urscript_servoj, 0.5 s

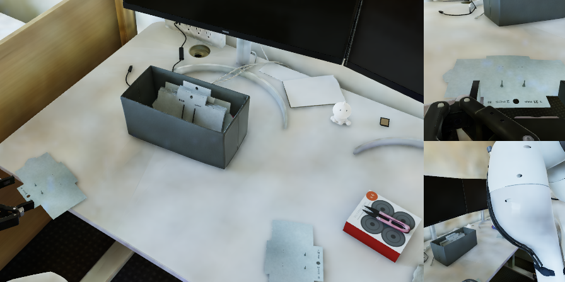R joints 47 39 23 -131 -89 91 -10, 359 309 30, 87 -42 -26, -43 -90 -1, 88. Camera -72 -336 915, 62 25 -74, 38 -93 0
servoj([0.8234, 0.6879, 0.3998, -2.2793, -1.5618, 1.5810, -0.1714])
rq_move(0)

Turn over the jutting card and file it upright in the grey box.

servoj([0.9613, 0.9269, 0.3043, -2.1041, -1.5692, 1.3237, -0.0990])
